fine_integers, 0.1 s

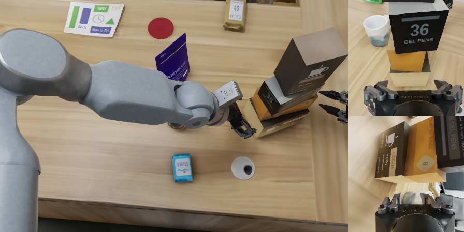R 544 -389 114, 54 63 -56, 50 29 81, 43. L 484 -179 108, 28 -59 -75, -91 -42 -1, 101. Camera 97 7 1017, 37 3 -93, 8 -100 0
54423,-38872,11428,11299,23165,13299,4349,48362,-17944,10760,22182,-14276,8375,10088

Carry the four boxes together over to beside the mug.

done
